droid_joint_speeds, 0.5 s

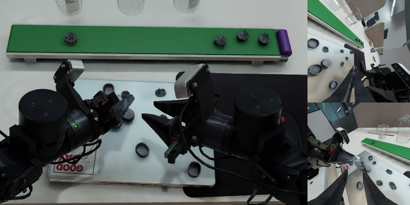R joints 28 77 33 25 -30 7, 296 -40 153, 47 84 -29, 77 -54 -32, 39. L joints -40 86 37 32 7 -64, 324 6 144, 64 -70 -32, -8 -47 88, 3. Camera -2 -4 724, 48 -5 -87, -2 -100 5

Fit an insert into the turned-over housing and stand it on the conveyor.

[0.63, 0.06, -0.14, -0.18, 1.14, -0.09, 0.56, 0.38, 0.72, 0.79, -0.53, 1.01, 2.10, 0.74]
